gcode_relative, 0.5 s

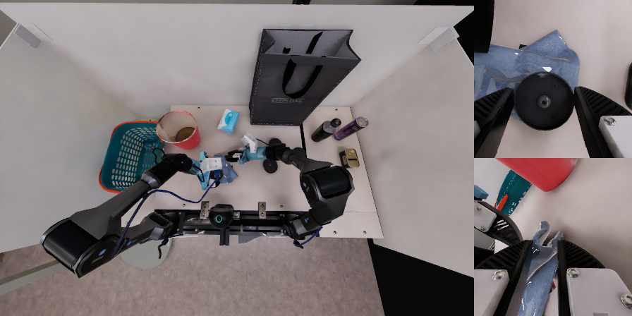R 308 18 52, 4 90 -42, 65 -35 -67, 29. L 219 76 52, 0 -42 -91, -99 -14 7, 72. Camera 110 -25 690, 28 0 -96, 1 -100 0

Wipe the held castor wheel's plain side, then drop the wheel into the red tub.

T1 G91 G1 X0.0 Y0.0 Z0.0 A0.0 B0.0 C0.0 S28.0
T2 G91 G1 X19.3 Y1.3 Z1.1 A0.0 B-0.1 C0.4 S55.3
